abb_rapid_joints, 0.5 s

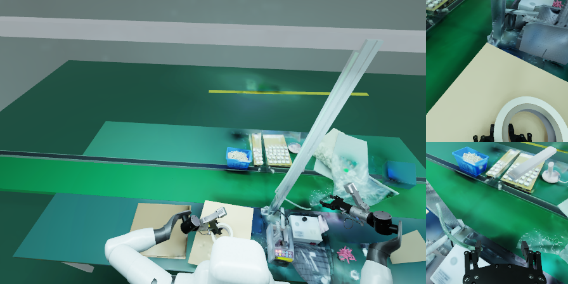R joints -2 69 25 -74 27 33 69, 459 -532 279, 68 40 -61, 50 -86 -1, 71. L joints -51 59 81 -121 -59 40 -2, 338 48 99, 27 -59 -76, -91 -42 0, 26. Camera -56 70 1248, 68 4 -73, 7 -100 1
T_ROB_R: MoveAbsJ [-2.0,68.8,25.0,-74.2,27.2,33.2,69.1], vmax, fine, tool0;
T_ROB_R: g_MoveTo 70.6;
T_ROB_L: MoveAbsJ [-51.2,59.2,80.9,-121.3,-59.1,39.6,-2.0], vmax, fine, tool0;
T_ROB_L: g_MoveTo 25.8;

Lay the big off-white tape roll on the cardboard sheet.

T_ROB_L: MoveAbsJ [-51.1,59.1,81.0,-121.3,-59.0,39.4,-1.9], vmax, fine, tool0;
T_ROB_L: g_MoveTo 45.6;
